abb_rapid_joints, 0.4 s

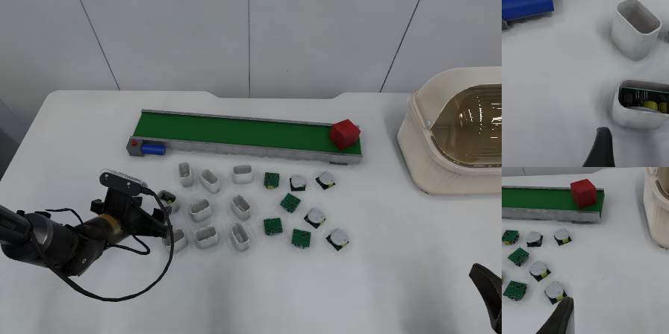R joints 3 -1 -29 1 63 1, 108 -299 279, 85 10 -51, 7 -99 -7, 99. L joints -3 100 -17 22 -38 -6, 313 239 74, 69 -26 -67, -35 -94 0, 63. Camera -13 33 677, 58 0 -82, -1 -100 0
T_ROB_R: MoveAbsJ [2.8,-1.1,-29.2,1.3,63.1,1.0], vmax, fine, tool0;
T_ROB_R: g_MoveTo 99.2;
T_ROB_L: MoveAbsJ [-3.2,100.4,-16.9,22.3,-38.3,-5.6], vmax, fine, tool0;
T_ROB_L: g_MoveTo 63.1;

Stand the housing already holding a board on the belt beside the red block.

T_ROB_L: MoveAbsJ [-3.4,101.7,-17.7,21.9,-39.7,-5.0], vmax, fine, tool0;
T_ROB_L: g_MoveTo 62.3;
